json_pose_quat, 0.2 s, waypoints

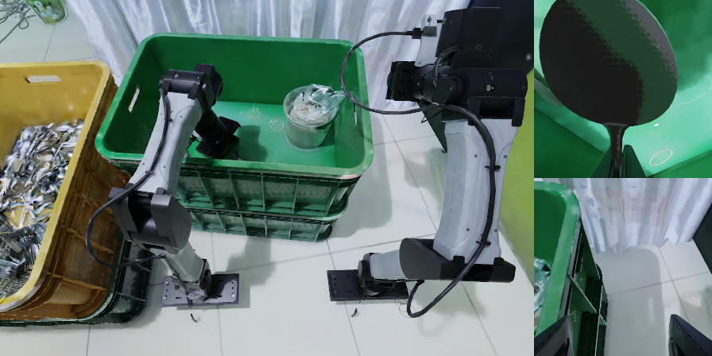R 330 -254 522, 78 -6 -62, -8 -100 0, 59. L 284 117 333, -1 -33 -94, 81 -56 18, 5. Camera -120 33 941, 48 0 -87, -3 -100 -2
{"right": {"position": [0.330, -0.254, 0.522], "rotation": [0.018, 0.900, -0.035, 0.434], "gripper": 0.059}, "left": {"position": [0.284, 0.117, 0.333], "rotation": [0.145, 0.879, 0.446, -0.081], "gripper": 0.005}}

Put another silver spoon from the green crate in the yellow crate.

{"right": {"position": [0.330, -0.253, 0.522], "rotation": [0.018, 0.900, -0.035, 0.435], "gripper": 0.060}, "left": {"position": [0.285, 0.125, 0.363], "rotation": [0.172, 0.878, 0.445, -0.033], "gripper": 0.000}}
